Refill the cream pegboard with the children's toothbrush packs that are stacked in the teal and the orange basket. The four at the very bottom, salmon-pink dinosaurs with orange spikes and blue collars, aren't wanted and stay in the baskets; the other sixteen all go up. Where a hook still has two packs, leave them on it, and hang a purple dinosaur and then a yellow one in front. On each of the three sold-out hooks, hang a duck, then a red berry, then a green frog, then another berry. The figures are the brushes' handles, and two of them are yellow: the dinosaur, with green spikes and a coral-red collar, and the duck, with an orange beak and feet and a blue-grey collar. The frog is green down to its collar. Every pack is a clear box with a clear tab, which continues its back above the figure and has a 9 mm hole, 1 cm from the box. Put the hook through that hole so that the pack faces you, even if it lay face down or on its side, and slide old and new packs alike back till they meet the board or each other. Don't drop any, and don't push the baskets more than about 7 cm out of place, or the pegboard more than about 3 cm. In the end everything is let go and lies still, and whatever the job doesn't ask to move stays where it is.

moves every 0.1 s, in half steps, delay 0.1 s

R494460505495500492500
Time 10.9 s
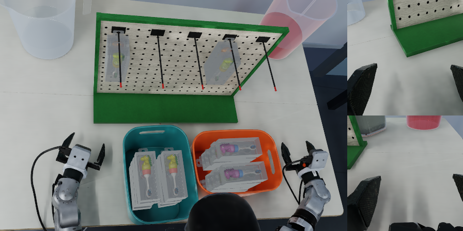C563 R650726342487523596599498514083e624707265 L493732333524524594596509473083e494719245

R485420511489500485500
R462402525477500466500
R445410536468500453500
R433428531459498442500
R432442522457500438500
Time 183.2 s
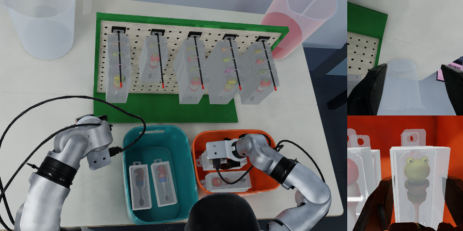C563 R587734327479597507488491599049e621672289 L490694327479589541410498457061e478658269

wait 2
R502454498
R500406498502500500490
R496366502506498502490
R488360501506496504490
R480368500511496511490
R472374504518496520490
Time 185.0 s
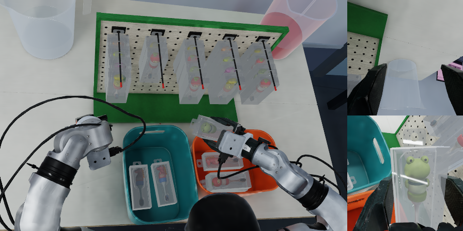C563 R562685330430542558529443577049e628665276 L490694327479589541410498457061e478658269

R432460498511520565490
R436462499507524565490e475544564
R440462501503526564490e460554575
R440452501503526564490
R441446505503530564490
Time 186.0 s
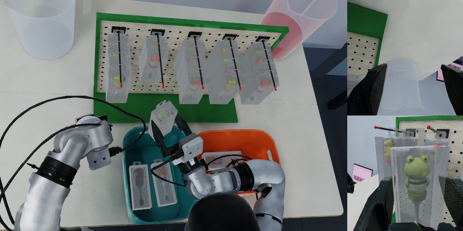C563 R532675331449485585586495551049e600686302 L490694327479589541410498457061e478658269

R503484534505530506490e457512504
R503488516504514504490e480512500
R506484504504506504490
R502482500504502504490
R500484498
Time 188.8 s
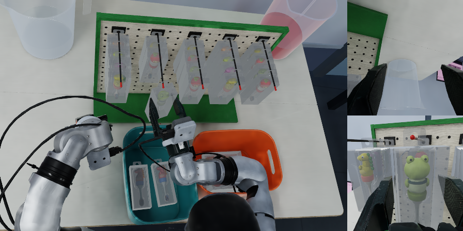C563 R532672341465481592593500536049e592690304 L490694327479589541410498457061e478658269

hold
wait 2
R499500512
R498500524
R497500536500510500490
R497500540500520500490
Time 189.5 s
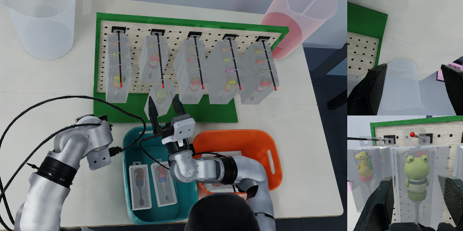C563 R531673343465482592593500536049e591690303 L490694327479589541410498457061e478658269

R495498542500528500490
R496498544500530500490
R498498544500532500490
R498498546500530498490
R498498544500530498490
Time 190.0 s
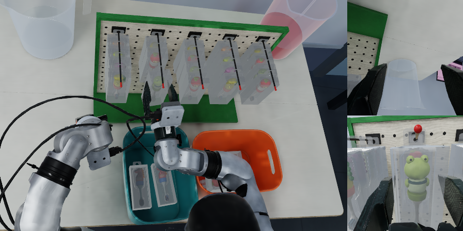C563 R529673351480482596598501520049e583689304 L490694327479589541410498457061e478658269

R498498544500530498490e441494487
R499496536502520500490e457498488
R503494530502512498490
R503494516
R500492506
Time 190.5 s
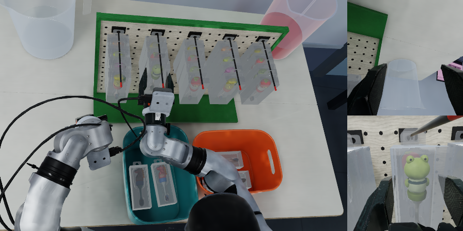C563 R528673360498483599600501502049e573688302 L490694327479589541410498457061e478658269

R500494504
R500494502
R500494502
R500494502
R500496502
hold
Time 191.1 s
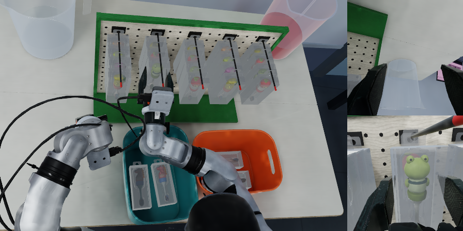C563 R528673360498483599600501502049e572688302 L490694327479589541410498457061e478658269

hold
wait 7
R500496500502500498520
R500496500502500498520
R502496500502500498516
hold
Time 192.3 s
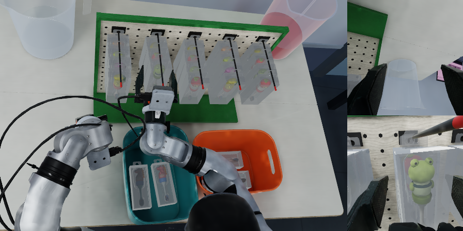C563 R529673360498482598600500502066e572688302 L490694327479589541410498457061e478658269

R496500498
R496500496
hold
R499504464490492499500
R502508432480484498500
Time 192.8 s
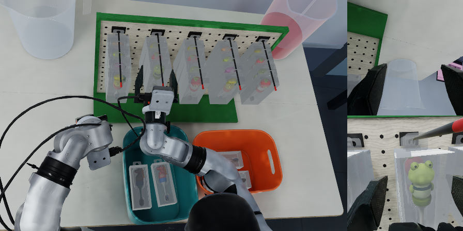C563 R528672360497482598600500503067e573688302 L490694327479589541410498457061e478658269

R501520418477472486500
R503528420480466474500
R509536439488460455500e564514505
R512542451491456441500e572502504
R521544460494452433500
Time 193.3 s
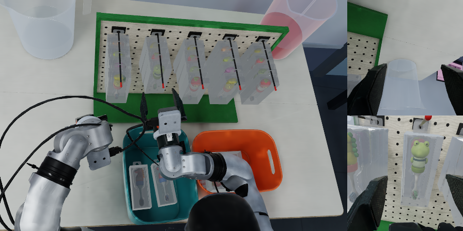C563 R531677345475496597595482524067e585689304 L490694327479589541410498457061e478658269

R525544460492452431500
R534546457486450431500
R538546453482452432500
R554546452475456434500
R558546449471460437500
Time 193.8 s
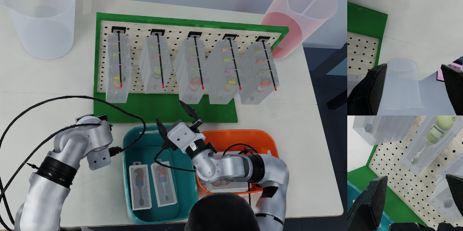C563 R539685338448524582560442555067e603680302 L490694327479589541410498457061e478658269

R568542453467468443500
R568540453464474449500
R570534458463480457500
R571528462467484461500
R571526462467488467493
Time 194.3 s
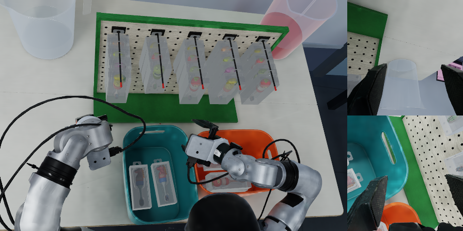C563 R554693327449563558520443579067e615669294 L490694327479589541410498457061e478658269

R573522464468490469493
R575524464466492471495
R571524462466490473500
R580526458462490473500
R584528457460490473500
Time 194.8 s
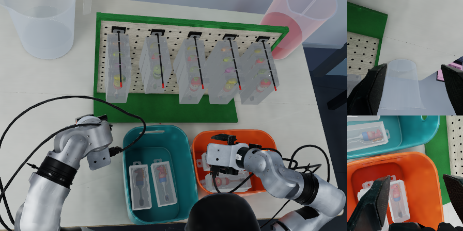C563 R571697318462585536502461592060e623663284 L490694327479589541410498457061e478658269

R596530452458490470500
R605530448454488468500
R571520468470492479500
R533510489485496491500
R508506499494500498500
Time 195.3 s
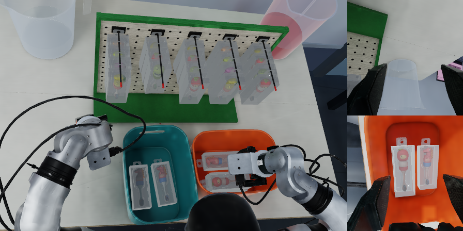C563 R588701309478597510489487599060e628663274 L490694327479589541410498457061e478658269

R504504500
R504504502
R502504502
hold
hold
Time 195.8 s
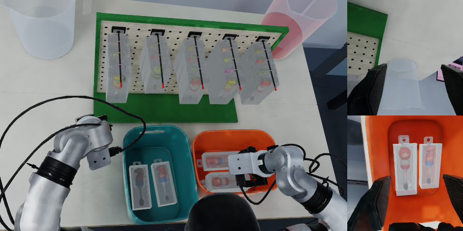C563 R589702309479597509488489599060e628663274 L490694327479589541410498457061e478658269

hold
hold
hold
R502532500484500499500
R502564498470498498500
R502586498466498497500
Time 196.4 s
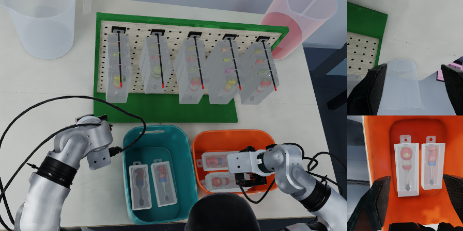C563 R589705309479598502489495599060e628664276 L490694327479589541410498457061e478658269

R502588500472500496500
R500588502486500497500
R500588502
R502576502
R498568504
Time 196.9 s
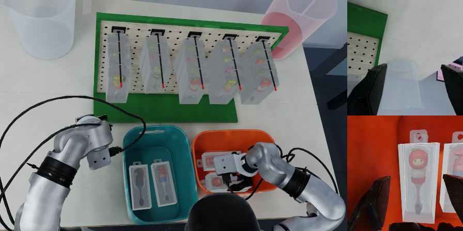C563 R589725308482597486489512599060e626670282 L490694327479589541410498457061e478658269

R498548504
R498532502
R498514502502498502460
R498504502502498502460
R498500502502498502460
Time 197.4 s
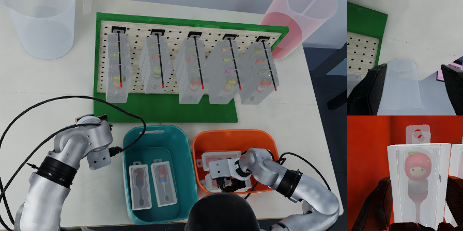C563 R589734308482597487489511599051e626673284 L490694327479589541410498457061e478658269

R498500500500498500460
R498500500500500500460
hold
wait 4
R498450500506500500490
R498400500510500503490
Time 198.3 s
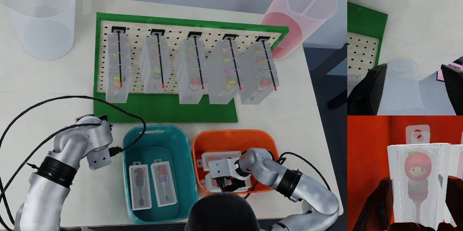C563 R589734308482597487489511599050e625673284 L490694327479589541410498457061e478658269

R498364496512498503490
R497362494510498503490
R484370501517498511490
R471378508524496522490
R450396522537496539490
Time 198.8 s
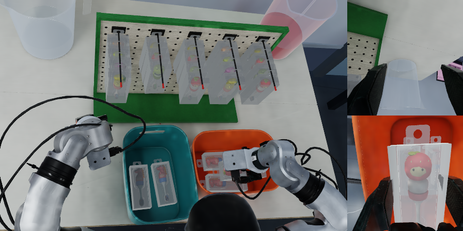C563 R588706310478597502488496599050e627664277 L490694327479589541410498457061e478658269

R431406532546498554490
R420420540549502562490
R417428537549506564490
R417444533543510564490
R419452529537514565490
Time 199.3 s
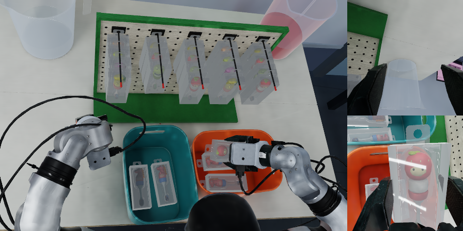C563 R576690317447579531498463593050e629663272 L490694327479589541410498457061e478658269

R424458526529518565490
R428460526523520564490
R430466522517522564490
R432468520513524563490
R436470519509526561490
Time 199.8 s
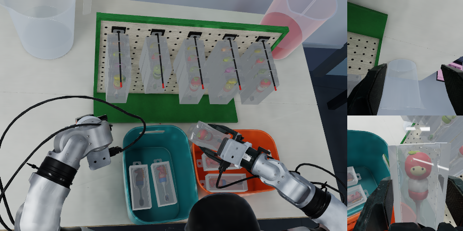C563 R558682324426536557536450579050e628665273 L490694327479589541410498457061e478658269

R438470519507526559490
R442470519503528558490
R444468519503530558490e442564592
R442468519501532558490e418574594
R444458521503536560490
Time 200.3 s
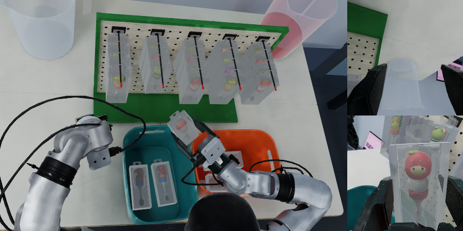C563 R543679327430504571568472568049e619674291 L490694327479589541410498457061e478658269

R453454528505542557490
R458466527502542550490
R477478538503544532490
R492482549504544518490
R503486538505530506490
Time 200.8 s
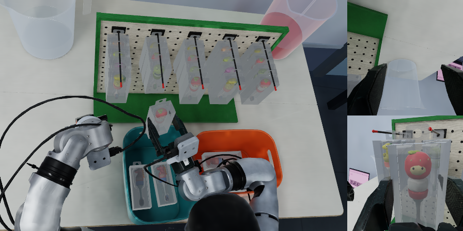C563 R531674332455484588589498545049e596687304 L490694327479589541410498457061e478658269

R502488518506514504490e482510501
R506488504506504502490e498508498
R502486500
R500484500
R500486498
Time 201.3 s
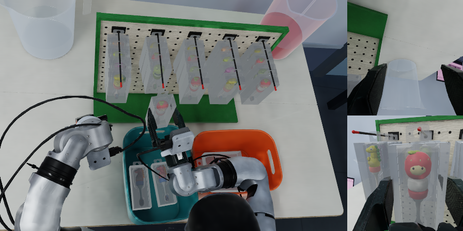C563 R531674336465483592593499535049e591688304 L490694327479589541410498457061e478658269

R498488498
R498492498
R498494498
hold
hold
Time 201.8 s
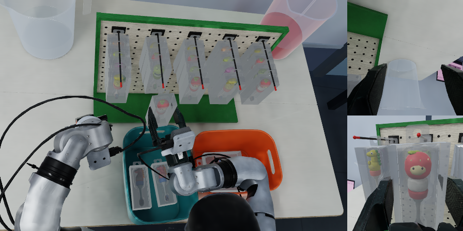C563 R531673336465481592593499536049e591688304 L490694327479589541410498457061e478658269

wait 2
R500502504
R499504508
R499504516
R500504522
R502506528
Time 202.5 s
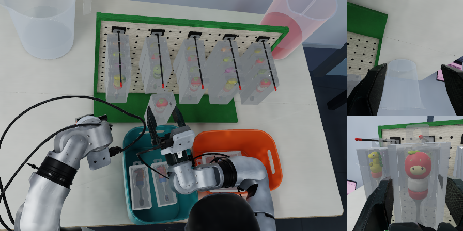C563 R531672336464480591593499537049e591688304 L490694327479589541410498457061e478658269

R501504530e502514496
R501504536e500516496
R501504542
R499502542498514500490
R497504542494526501490
